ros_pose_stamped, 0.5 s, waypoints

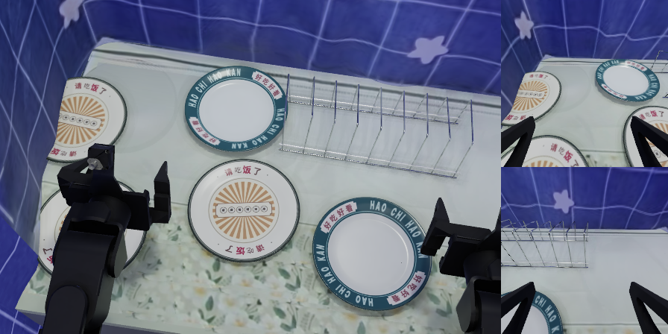R 447 -242 130, 94 -3 -34, -2 -100 1, 99. L 447 246 128, 93 3 -36, 3 -100 -1, 99. Camera 110 19 811, 47 7 -88, 15 -99 0
right_pose: {position: {x: 0.4471, y: -0.2418, z: 0.1302}, orientation: {x: 0.820, y: -0.006, z: 0.572, w: 0.013}}
right_gripper: {position: 0.0991}
left_pose: {position: {x: 0.4471, y: 0.2462, z: 0.1281}, orientation: {x: -0.825, y: -0.007, z: -0.565, w: 0.013}}
left_gripper: {position: 0.0993}

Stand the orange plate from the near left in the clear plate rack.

right_pose: {position: {x: 0.4962, y: -0.2462, z: 0.1131}, orientation: {x: 0.820, y: -0.006, z: 0.572, w: 0.013}}
right_gripper: {position: 0.0261}
left_pose: {position: {x: 0.4282, y: 0.2438, z: 0.1195}, orientation: {x: -0.840, y: 0.039, z: -0.534, w: 0.090}}
left_gripper: {position: 0.0391}
